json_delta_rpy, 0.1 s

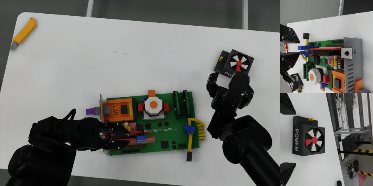R 557 -232 67, 76 -25 -60, -32 -95 0, 98. L 303 105 179, 14 -69 -71, 98 17 2, 20. Camera 128 38 1158, 31 3 -95, 10 -99 0

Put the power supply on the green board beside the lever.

{"right": {"position": {"x": 3.3, "y": -2.1, "z": -1.8}}}
